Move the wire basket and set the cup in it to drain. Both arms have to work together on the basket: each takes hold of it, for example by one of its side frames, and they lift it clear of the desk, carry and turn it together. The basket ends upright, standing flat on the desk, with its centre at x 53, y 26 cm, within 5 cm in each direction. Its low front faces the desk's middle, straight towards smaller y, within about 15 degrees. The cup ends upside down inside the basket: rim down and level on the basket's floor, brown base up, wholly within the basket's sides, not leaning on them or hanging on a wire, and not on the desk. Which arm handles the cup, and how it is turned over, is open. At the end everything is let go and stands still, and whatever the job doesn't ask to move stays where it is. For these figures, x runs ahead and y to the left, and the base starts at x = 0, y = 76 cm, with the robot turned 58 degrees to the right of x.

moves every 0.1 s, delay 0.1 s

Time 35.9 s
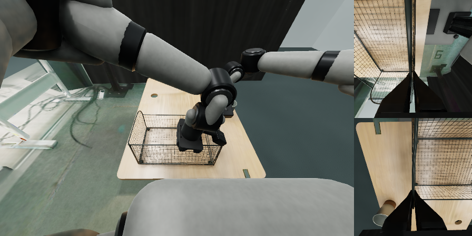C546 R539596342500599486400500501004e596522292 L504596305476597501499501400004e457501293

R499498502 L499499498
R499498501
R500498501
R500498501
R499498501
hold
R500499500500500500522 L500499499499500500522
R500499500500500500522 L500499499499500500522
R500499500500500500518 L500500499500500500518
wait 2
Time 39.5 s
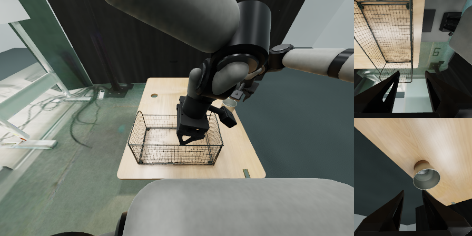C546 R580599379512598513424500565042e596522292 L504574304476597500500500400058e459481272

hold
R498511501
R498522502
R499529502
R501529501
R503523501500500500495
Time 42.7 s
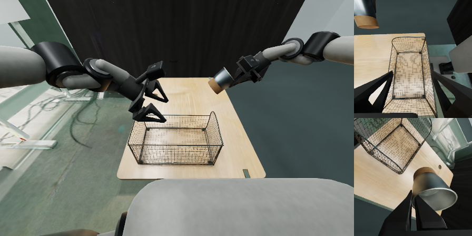C546 R550567359435576504453455576005e607514276 L491567324577563500499502400088e421501247

R451501456494506528495e514508479 L485496519498499469500
R450500457494506529495e512512484 L492496519499499469500
R451502456493505529495 L501498519498500470500
R458501463494505525495 L512499513498501474500
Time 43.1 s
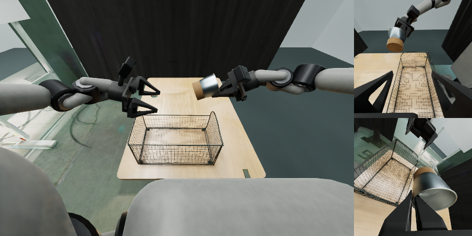C546 R529567343411545506478447582005e612517268 L486563332597525501501502400088e417510255

R461500465494504522495 L517501507498500477500
R470499473496503517495 L516502501498500487500
R475499478497501513495 L513501501499500496500
R487500488498501507495 L507499501
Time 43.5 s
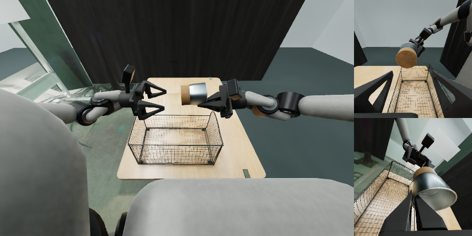C546 R516567332402520509498448586005e613522268 L491564335600500500500499400088e416518264

R493498492499500503495 L504498501
R498499496 L503498500
R498499497 L502498500
R498499497 L502498499
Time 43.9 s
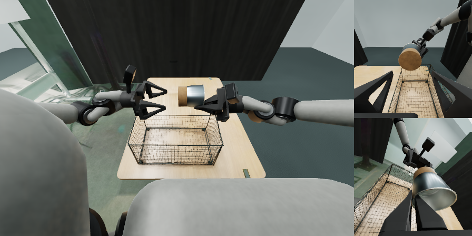C546 R514567330402516510500449586005e613523269 L492564335600500501501499400088e417518265

R498499497 L502498499
R499499498 L502498500
hold
hold
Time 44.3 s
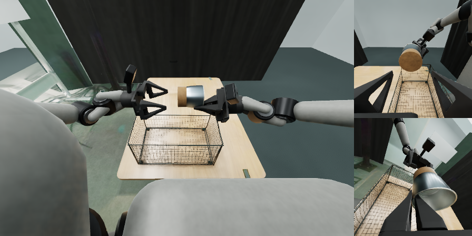C546 R514567329402516509500449586005e613523269 L492564335600500501501499400088e417518265

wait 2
L510498502
L521497503
L529497502
L529498500
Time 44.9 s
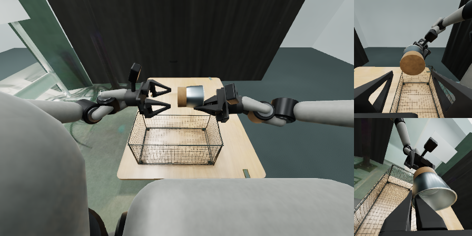C546 R514567329402516509500449586005e613523269 L497563336600500502502500400088e417519266

L523500500
L519500499
L513501499
L509501498
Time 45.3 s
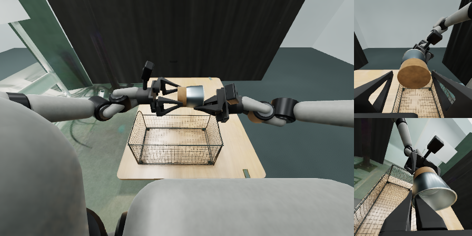C546 R514567329402516509500449586005e613523269 L505562337600499501501501400088e419519270

L504502499499501500460
L502502499499501500460
L501502499499500500460
L500502500499500500460
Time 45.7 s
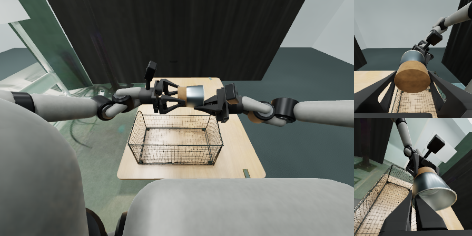C546 R514567329402516510500450586005e613523269 L507561336600499500500501400069e419519270

L500502500499500500460
L500502500499500500460
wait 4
R500499500500499500519
R500499500500499500519
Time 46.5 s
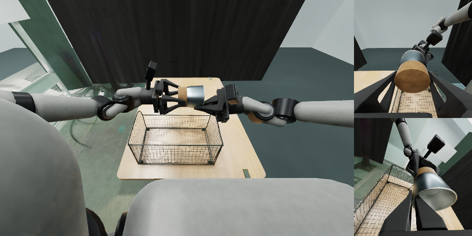C546 R514567329402516510500450586006e613523269 L508562336600499500500500400069e419520271

R500500499500499500516
L499497501
L499497501
L499498501
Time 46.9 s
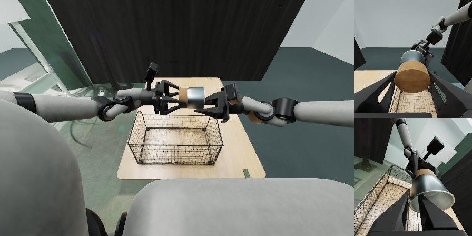C546 R514567329402515509500449586022e613523268 L508562336600500500500499400069e419519271

hold
R516501499 L494499500
R533501499 L489499500
R535503502 L487504498500499511490
R527504504 L488508497500498522490
R515500501 L490509496502499530490
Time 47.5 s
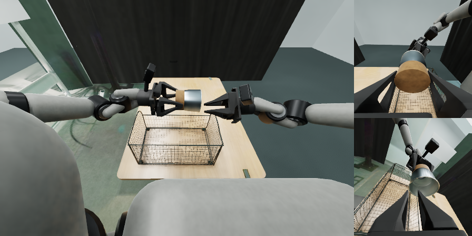C546 R523568328402515508500450586022e614521265 L504565335600509500500497400069e419517268

R512499500 L494508494502501532490
R512500501 L494509495502501533490
R515501502 L495510494502500532490
R514501502 L496511495502500532490
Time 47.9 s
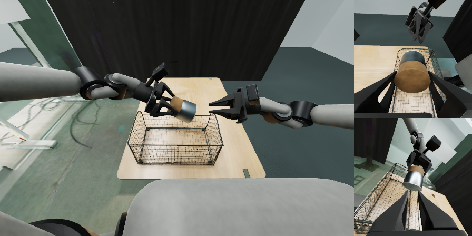C546 R527567328401515508499450586022e615521263 L500572333585552500501498400069e422506262

R514500501 L499512495502502533490
R513500501 L499512497502502533490
R513500501 L499513497502502533490
R513500502 L500514496501502533490e525485524
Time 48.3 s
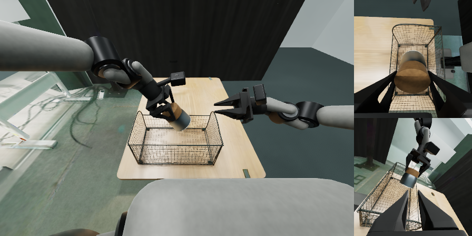C546 R531567328401515508499450586022e615520262 L498578331553585500502499400069e429498263

R514501501 L501514497501502533490e530487530
R516501501 L503516499501502531490
R517501501 L502519500502503530490
R525500502 L502533502502502517490
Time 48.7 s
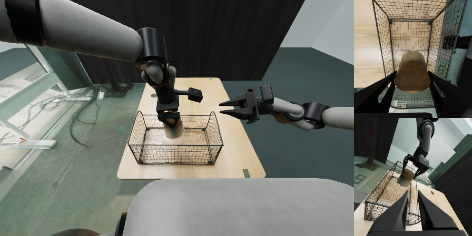C546 R536567328401515507499450587022e616520261 L497586329511599499501499400069e440494275

R533500501 L501546502501501506490
R534501501 L499548500
R528501501 L499542498
R519500500 L502528499
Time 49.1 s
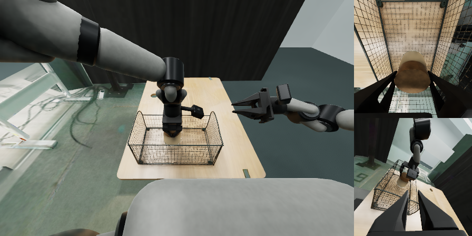C546 R547567328401515508499450587022e616519258 L496602330500600500500500400069e446499285

R515501501 L501520501e497516511
R508501500 L500510502e496510506
R504500501 L499504501
R502499500 L500498503
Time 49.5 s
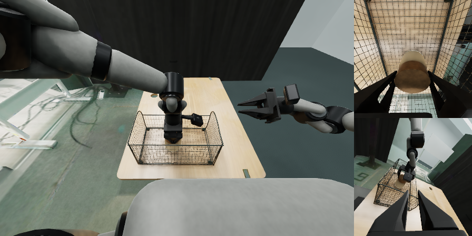C546 R551568328401515508499450587022e616519258 L497610328500600499500499400069e445505290

R502500500 L500497504
R502499500 L500498503
R502499500 L500498503
L500498502
L500498502
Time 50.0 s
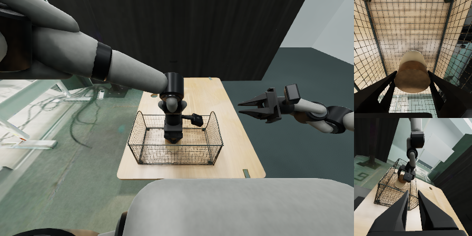C546 R551567328401515508499450587022e616519258 L497609329500600499500499400069e445506290

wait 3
L500501501
L500504500
L499506500
L500507499
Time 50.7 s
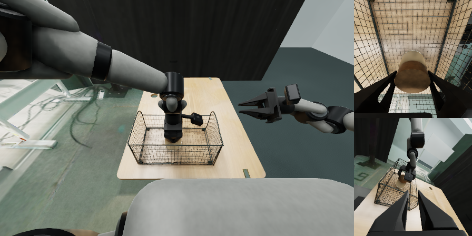C546 R551567328401515508499450587022e616519258 L497609330500600501500501400069e445506290

L500506498
L501507497
L500507497
L500508497
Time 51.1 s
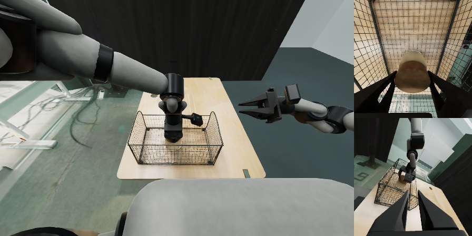C546 R551567328401515508499450587022e616519258 L497611331500600502500502400069e446507291

L501508498
L500508497
L500500500500500500490
L500500500
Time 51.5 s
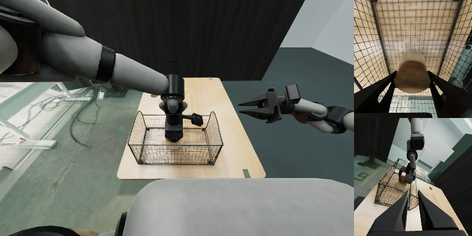C546 R551567328401515508499450587022e616519258 L497611332500600503500503400069e446507291

hold
L499502498
L500502497499500500518
L500501498499500500518
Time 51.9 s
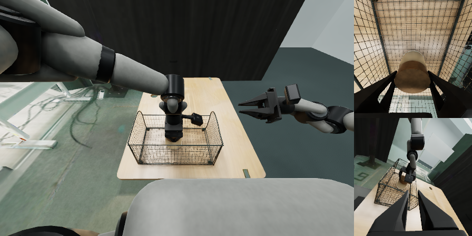C546 R551567328401515508499450587022e616519258 L497611332500600503500503400069e446507291

L500501498500500500517
L500501498
L501501498
hold
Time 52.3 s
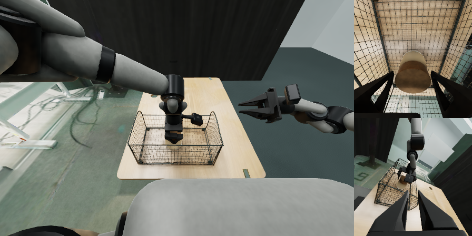C546 R551567328401515508499450587022e616519258 L497611332500600504500504400085e446507291

hold
L500487500
L500475500
L501462498
L500452502
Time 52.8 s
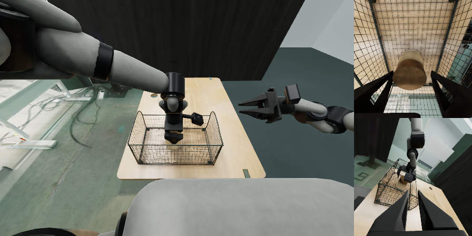C546 R551567328401515508499450587022e616519258 L497607331500600502500502400085e446505289

L499449502
L499449501
L499454500
L500459500
